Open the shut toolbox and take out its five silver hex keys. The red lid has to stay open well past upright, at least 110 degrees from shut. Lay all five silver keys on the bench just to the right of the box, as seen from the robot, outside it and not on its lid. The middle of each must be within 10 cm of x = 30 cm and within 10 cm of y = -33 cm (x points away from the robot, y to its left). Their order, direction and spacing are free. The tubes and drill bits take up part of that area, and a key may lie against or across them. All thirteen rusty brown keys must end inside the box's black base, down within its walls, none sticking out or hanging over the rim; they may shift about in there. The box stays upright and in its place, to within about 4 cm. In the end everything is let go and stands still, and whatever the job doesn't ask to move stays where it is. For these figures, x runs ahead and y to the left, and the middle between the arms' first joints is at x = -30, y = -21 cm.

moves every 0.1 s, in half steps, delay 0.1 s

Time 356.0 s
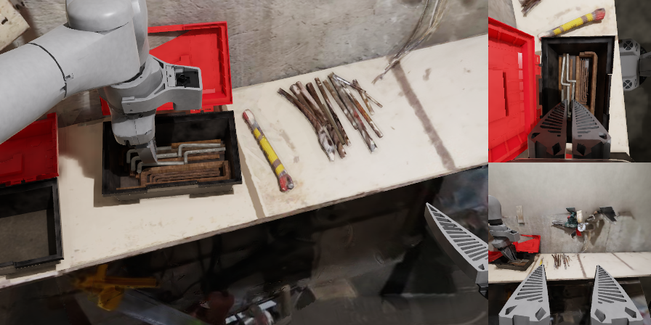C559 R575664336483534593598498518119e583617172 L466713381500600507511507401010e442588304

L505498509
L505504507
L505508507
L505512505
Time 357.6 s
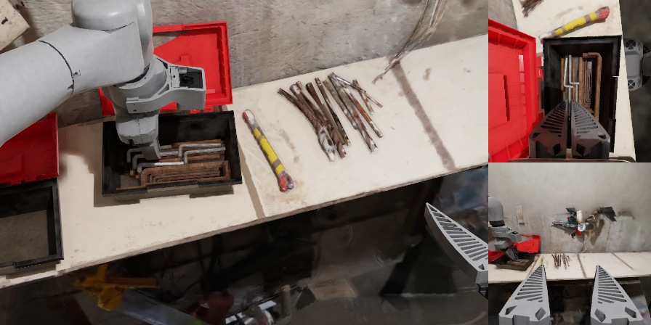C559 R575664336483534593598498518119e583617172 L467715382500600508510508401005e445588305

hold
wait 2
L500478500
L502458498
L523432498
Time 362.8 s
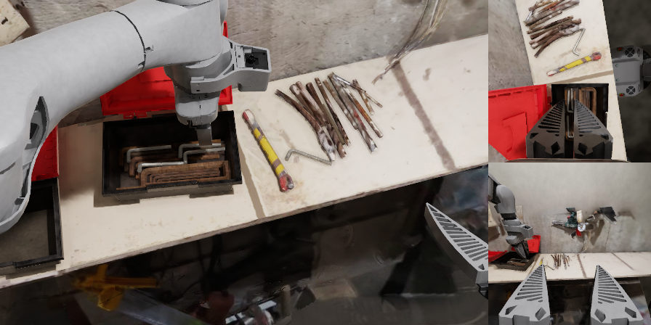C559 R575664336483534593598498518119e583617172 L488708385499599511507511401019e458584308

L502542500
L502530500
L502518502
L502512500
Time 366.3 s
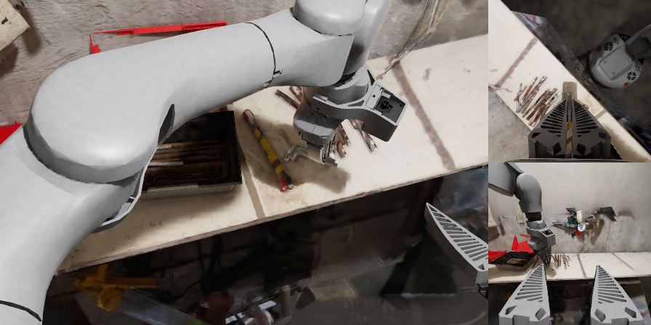C559 R575664336483534593598498518119e583617172 L535706374505599509451510413009e480583308

L504562499e532536491
L504538499
L506512503500500500514
L504504501500500500511
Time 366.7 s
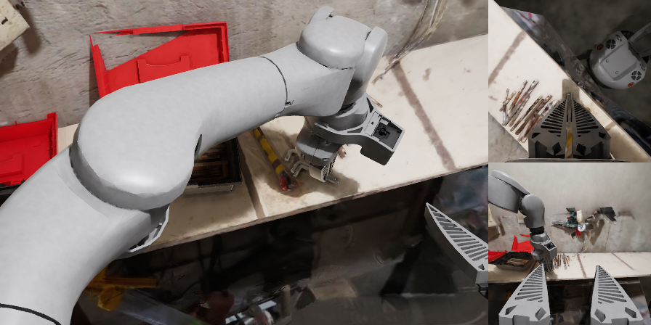C559 R575664336483534593598498518119e583617172 L536717374505599509450511414010e485590306

L502502498500500500507
hold
hold
hold
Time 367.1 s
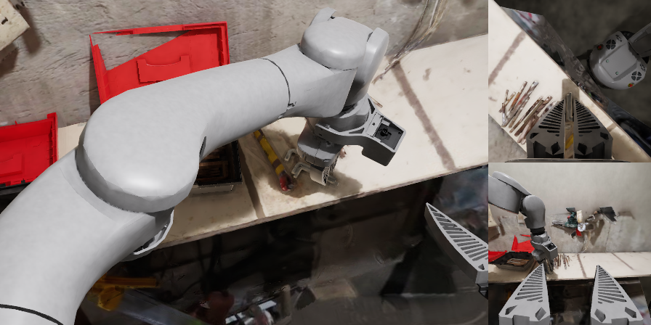C559 R575664336483534593598498518119e583617172 L536717374505599509450510414018e485590306

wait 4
L500476502
L500452502
L481414505
L462390508
L420414517496530510500
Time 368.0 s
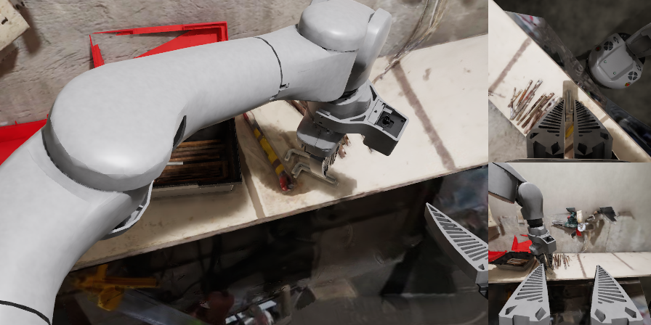C559 R575664336483534593598498518119e583617172 L534707373505600509450510414018e481584307

L389448519492560521500
L369476520490568525496
L365486519490566521500
L361494518490564521495
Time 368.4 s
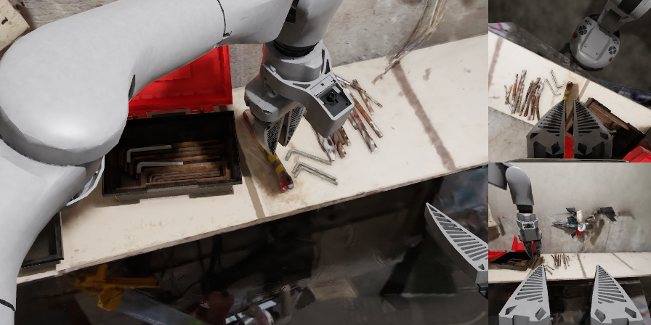C559 R575664336483534593598498518119e583617172 L509698377492600503418495444014e476578308

L359496516490562523500e529522499
L362500511490564523500
L370498512488566520500
L379508505489554516500e523524496
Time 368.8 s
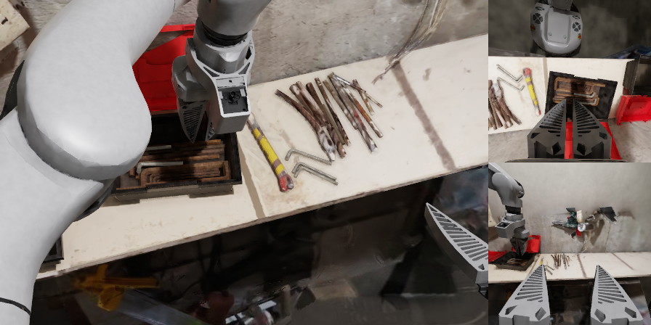C559 R575664336483534593598498518119e583617172 L483697381479598504404480480012e479582308

L391516497487540514500
L421514500493520507500
L446516497494504501500
L468510498
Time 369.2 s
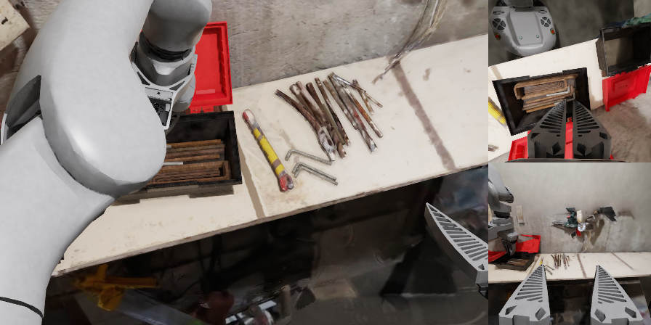C559 R575664336483534593598498518119e583617172 L463701381473596506404473504012e482585307

L488504498
hold
hold
hold
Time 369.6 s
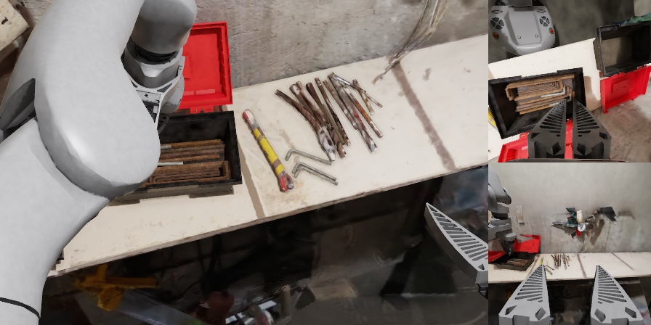C559 R575664336483534593598498518119e583617172 L461702381473596506404473503012e481586308

L494508497500494500500
L494516499502488498500
L494528499503480494500
L492536501505476493500
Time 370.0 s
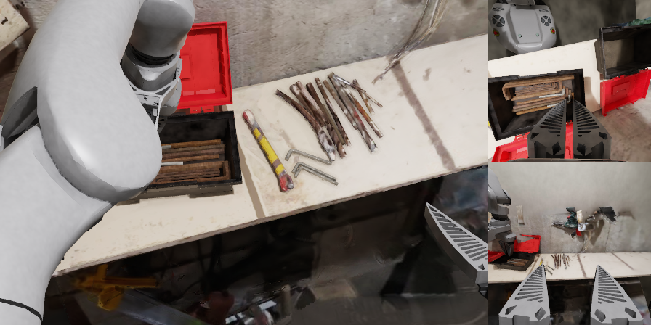C559 R575664336483534593598498518119e583617172 L460704381474596505404474498012e481588308

L486542502503484496500
L486546502
L492532501
L494520501
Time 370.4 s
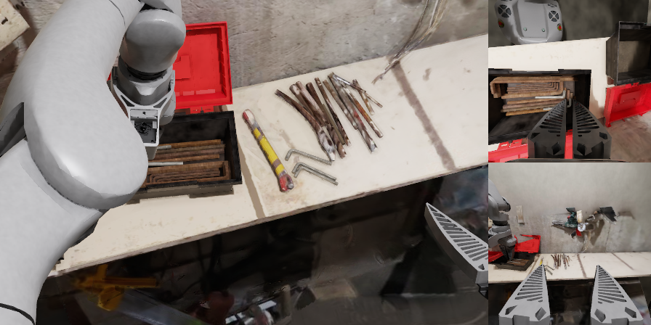C559 R575664336483534593598498518119e583617172 L458712381476597506403476489012e478592308

L495512503
L495512503
L497510504
L500510502
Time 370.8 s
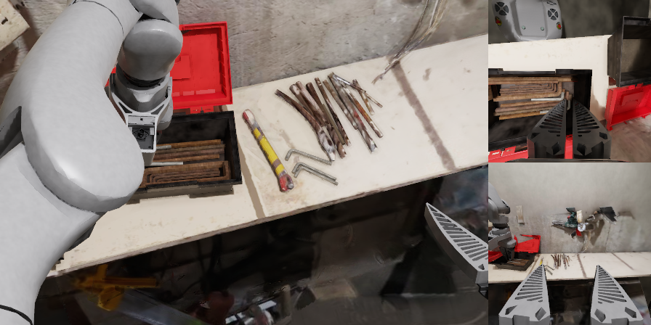C559 R575664336483534593598498518119e583617172 L456714381475597506404476489012e477593308

L502506502
L502504502
L502504502
L502504502
L502504502496500499488
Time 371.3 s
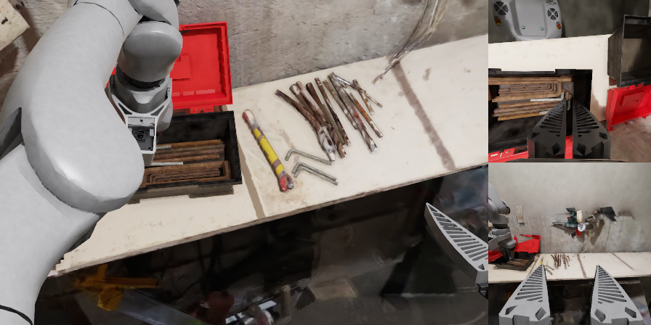C559 R575664336483534593598498518119e583617172 L456715381475597506404476489012e477593308

L502504502496500499488
hold
hold
hold
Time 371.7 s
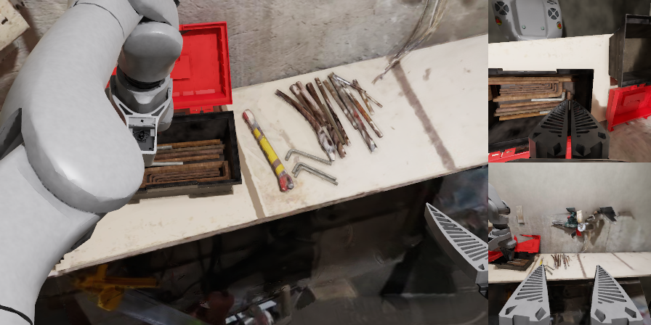C559 R575664336483534593598498518119e583617172 L457715381476597506403476489004e477592308

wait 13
L504482499500500500496
L511462498
L536434500496514501496
L532452502502516500496
L542446505500522500496e596518474
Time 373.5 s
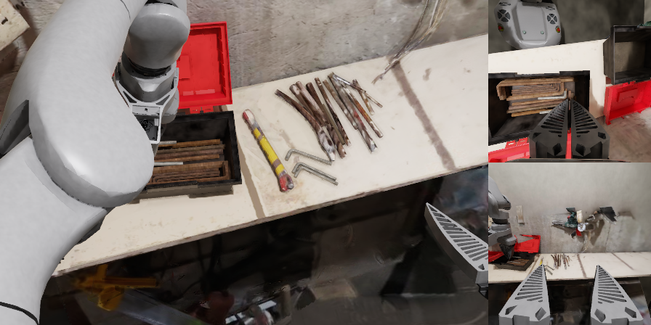C559 R575664336483534593598498518119e583617172 L460708380475597505403476494004e480591307

L533466500500514500496e572516480
L536480502500508498496e536490490
L511500498
hold
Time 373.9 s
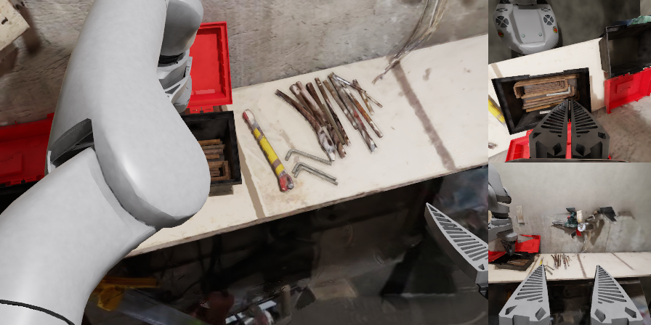C559 R575664336483534593598498518119e583617172 L464702381475597507403475502004e490593305

Le511498498
Le511498498
L497496504e511498496
Le511500496
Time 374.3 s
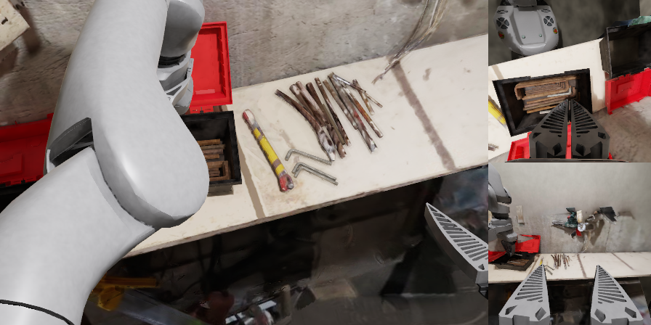C559 R575664336483534593598498518119e583617172 L465702380476597507403476502004e490593305

Le511500496
Le511498496
Le513498496
Le513500496
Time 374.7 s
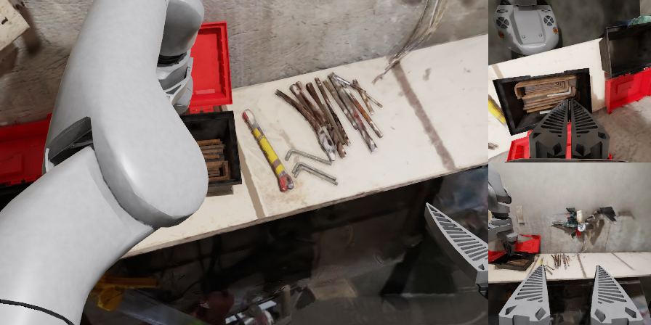C559 R575664336483534593598498518119e583617172 L464702381476597507403476502004e489593305

Le513500496
Le513500496
Le513500496
L502502502e507508497
L501502508503500496496e496500501
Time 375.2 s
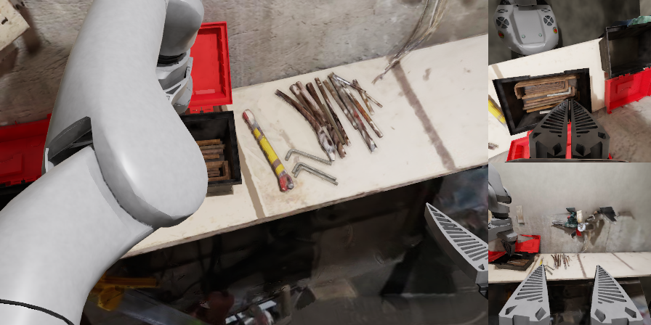C559 R575664336483534593598498518119e583617172 L465702381476597507403476502004e489593305

L497498516503500494496e483480507
L510504512500498488496e457468515
L503498519502496488496e438460516
L501490516502494486496e433454513
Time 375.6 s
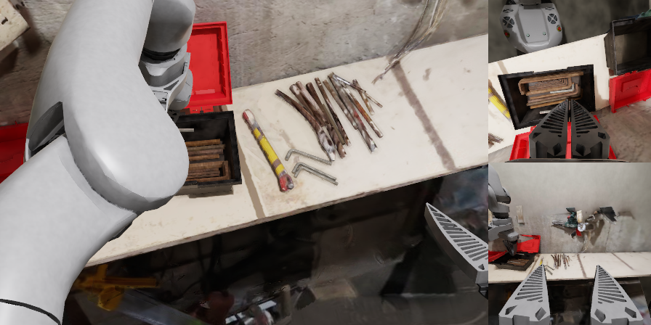C559 R575664336483534593598498518119e583617172 L466702384482598509402482501004e482587307

L507492505501494484496e430454508
L510496490499492484496e430452504
L516494478499492482496e435444499
L521494471499490482496e438434493
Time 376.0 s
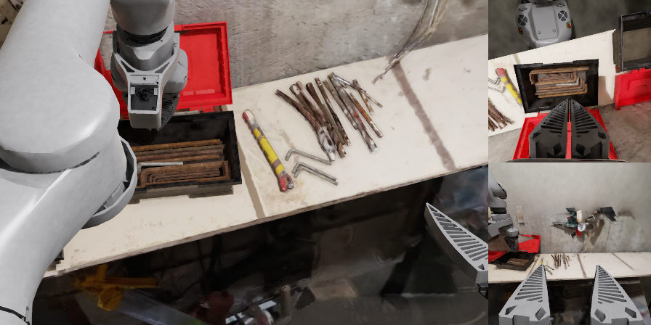C559 R575664336483534593598498518119e583617172 L469698387492599510400492496004e472580308

L530492467499492484496e437428489
L543488463499494484496e421428488
L542492459496498485496e406442490
L540502454494502489496e406464492
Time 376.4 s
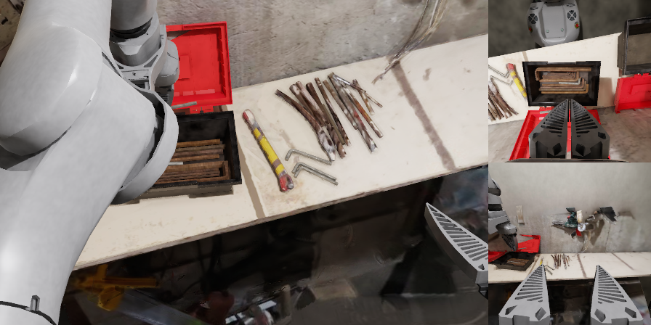C559 R575664336483534593598498518119e583617172 L469695386499599512401500489004e469572308

L537508460493504491496e416484495
L534510469495506493496e438496497
L525506482498504498496e464502498
L513502494
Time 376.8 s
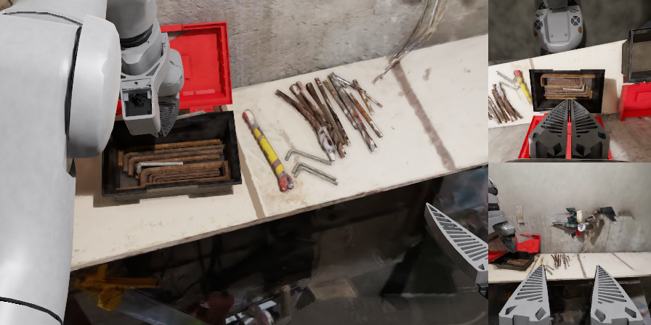C559 R575664336483534593598498518119e583617172 L473696382502600509401503490004e461569307

hold
hold
L503500496
L503500496
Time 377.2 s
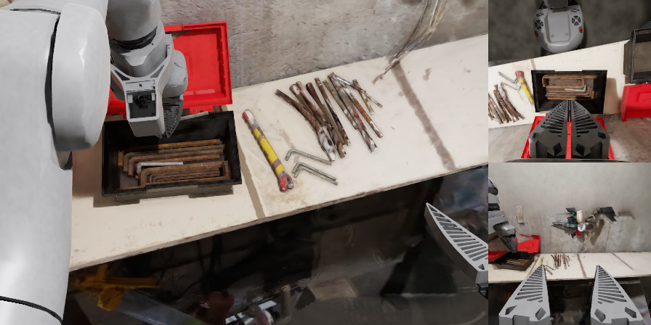C559 R575664336483534593598498518119e583617172 L473696382502600510401503490004e460568307

hold
hold
hold
L526502504500492500514
L547502510500486502508
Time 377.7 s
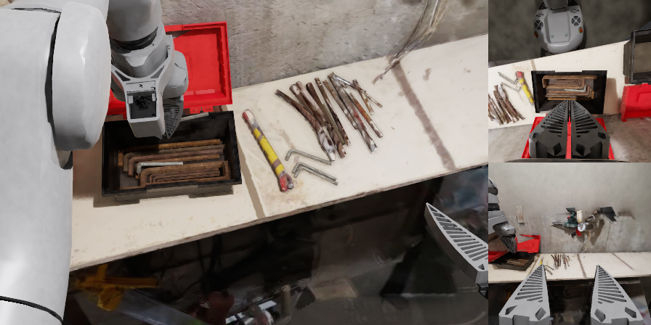C559 R575664336483534593598498518119e583617172 L475696382502600510401503489005e460569307

L574504517499474506506
L596508521499466508500
L614512522501460506500e549584511
L626516520503456505500e570596506
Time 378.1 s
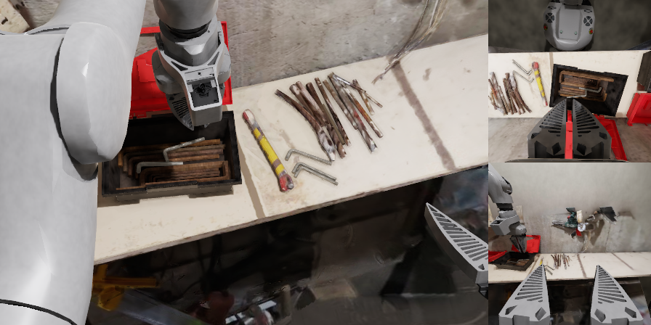C559 R575664336483534593598498518119e583617172 L489696386496599510404499471012e463578308

L624518520508458501500
L622518521513458498500
L602526518513452496500e588550485
L591538516515442495500e575574478
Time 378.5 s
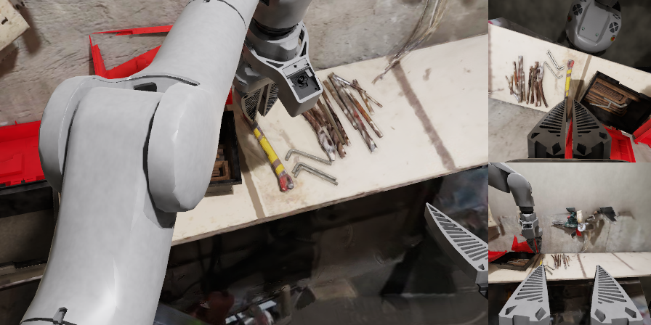C559 R575664336483534593598498518119e583617172 L510697392492599515417501445012e476590308

L577550499511434486500e550576480
L551554487506430479500e525566484
L516548489503434480500
L501542492505438481500
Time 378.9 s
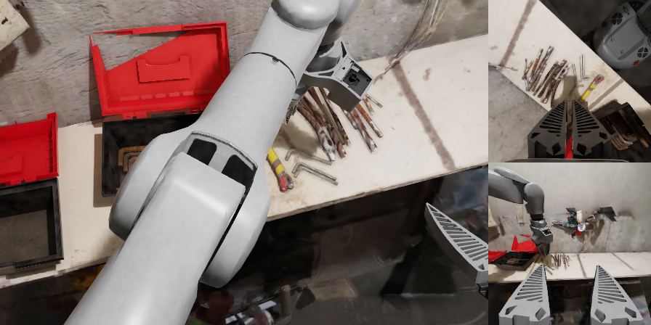C559 R575664336483534593598498518119e583617172 L520705394494598519455514412012e484603304

L504544490503440480500
L502546490503440480500
L503538492505452485500e500532488
L501528494504466489500e501520492
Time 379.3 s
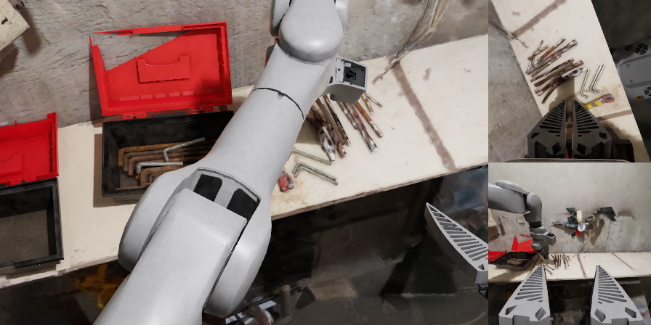C559 R575664336483534593598498518119e583617172 L521712393499598521495521402012e485610302

L496526497501482494500
L487526502500494500500
L498512500
L504502499
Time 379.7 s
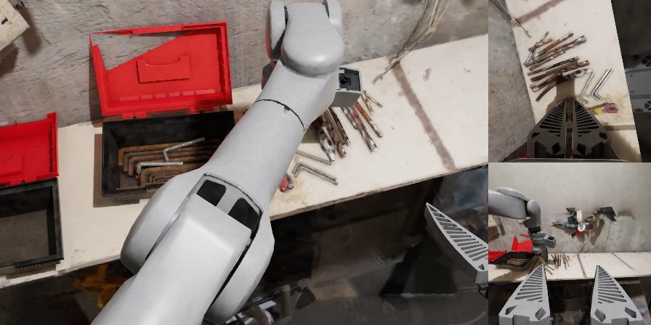C559 R575664336483534593598498518119e583617172 L520717393499598522504522402012e485610302

L504500499
L504500499
L503504496
L501504496
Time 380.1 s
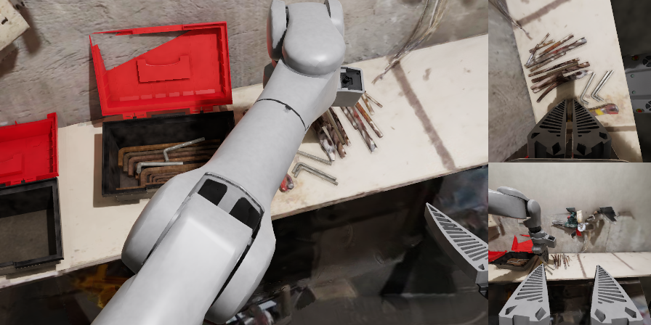C559 R575664336483534593598498518119e583617172 L520717393499598522503522403012e486610302

hold
hold
hold
hold
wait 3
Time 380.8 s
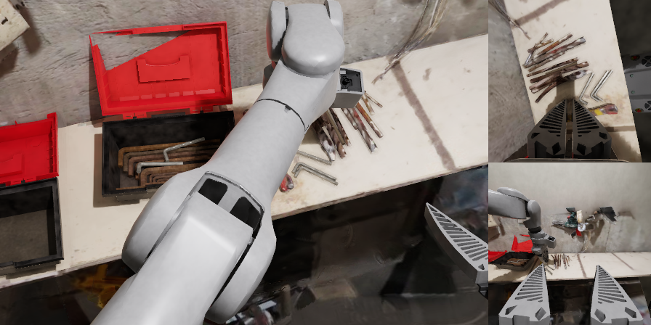C559 R575664336483534593598498518119e583617172 L521717393499598522503522402012e485610302

hold
L498478500
L500456500
L483430495
L471406491
L425412485499524508500e367398542
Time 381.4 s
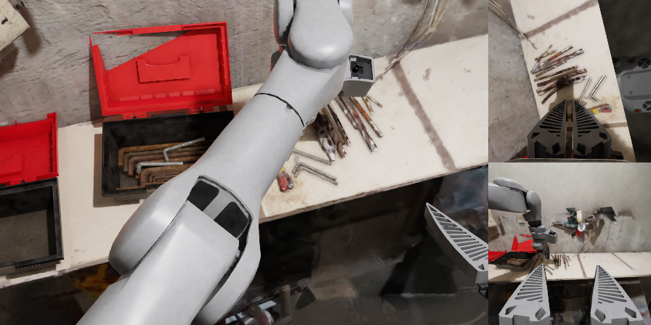C559 R575664336483534593598498518119e583617172 L525708393502597523502523403012e481609303

L393436463493554515500e336400530
L358474441488578522500e319412511
L343488446490586523500e333426491
L360484474497578516500
